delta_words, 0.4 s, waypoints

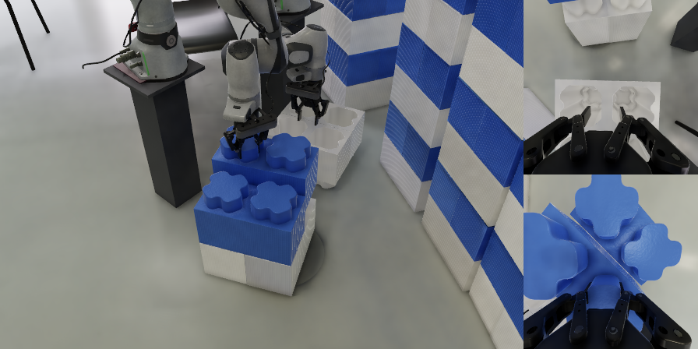R -76 963 1182, 0 100 1, -90 0 -43, 55. L 131 1093 1515, -7 99 -12, -89 -1 46, 63. Camera 1353, -2 67 75, 100 4 0

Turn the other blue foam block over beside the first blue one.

R down 4 near 2 tipaway 0 close 40 L down 5 away 3 cw 1 open 1
